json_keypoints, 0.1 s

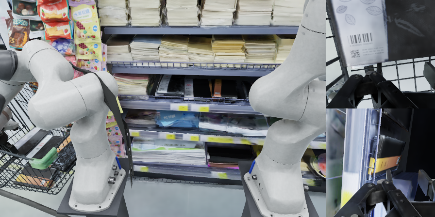R 417 -383 110, 86 15 -48, 47 8 88, 44. L 246 903 -190, 5 -14 -99, -40 -91 11, 64. Camera -525 -3 700, 80 9 -59, 8 -100 -5
{"right": {"points": [312.9, -401.9, 167.0, 401.6, -385.9, 81.5, 431.8, -380.9, 137.8]}, "left": {"points": [240.1, 919.4, -71.5, 228.8, 864.2, -185.5, 262.6, 941.0, -194.8]}}

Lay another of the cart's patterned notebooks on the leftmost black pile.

{"right": {"points": [312.8, -401.7, 166.9, 401.5, -385.8, 81.3, 431.8, -380.8, 137.9]}, "left": {"points": [256.0, 917.7, -74.3, 244.0, 861.8, -187.9, 278.8, 937.9, -197.8]}}
